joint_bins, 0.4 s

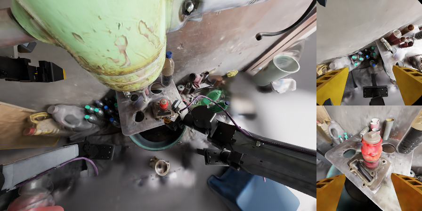R joints 53 75 26 18 -2 -1, 212 -65 104, 49 71 -51, 82 -57 -1, 93. L joints 13 77 98 -82 7 11, 279 404 311, 49 -1 -87, 0 -100 2, 93. Camera 64 -13 569, 37 4 -93, 4 -100 -3

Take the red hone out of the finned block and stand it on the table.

126 150 138 141 126 127 255 128 128 128 128 128 128 255
